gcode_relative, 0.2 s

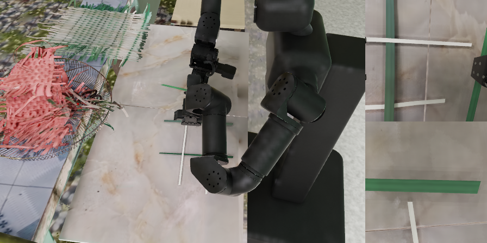R 297 -130 63, 9 0 -100, 11 99 1, 11. L 303 37 62, 2 -42 -91, -100 -4 0, 32. Camera 225 899 1110, 9 -63 -77, -99 -13 0

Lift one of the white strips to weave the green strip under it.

T1 G91 G1 X6.9 Y15.2 Z2.2 A0.1 B-0.6 C0.7 S0.0
T2 G91 G1 X-5.4 Y14.2 Z1.2 A0.7 B0.1 C0.0 S31.8
